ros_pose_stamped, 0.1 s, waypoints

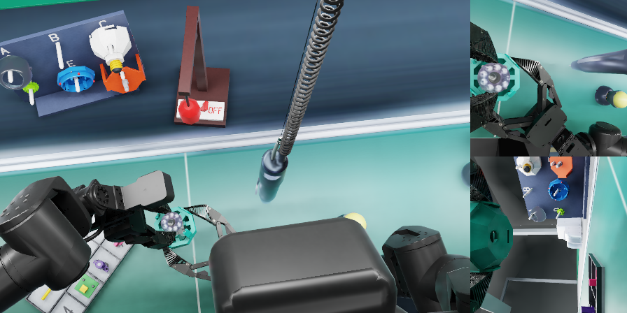R 259 163 159, 60 80 8, -80 60 0, 78. L 251 157 206, 0 -45 -89, -99 -13 6, 38. Camera 69 50 1217, 29 -3 -96, -11 -99 0
right_pose: {position: {x: 0.2589, y: 0.1633, z: 0.1586}, orientation: {x: -0.303, y: 0.605, z: 0.330, w: 0.658}}
right_gripper: {position: 0.0783}
left_pose: {position: {x: 0.2513, y: 0.1575, z: 0.2060}, orientation: {x: 0.738, y: -0.634, z: 0.152, w: 0.174}}
left_gripper: {position: 0.0383}

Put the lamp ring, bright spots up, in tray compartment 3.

right_pose: {position: {x: 0.2586, y: 0.1637, z: 0.1588}, orientation: {x: -0.301, y: 0.606, z: 0.336, w: 0.655}}
right_gripper: {position: 0.0646}
left_pose: {position: {x: 0.2474, y: 0.1871, z: 0.2004}, orientation: {x: 0.738, y: -0.634, z: 0.151, w: 0.175}}
left_gripper: {position: 0.0313}
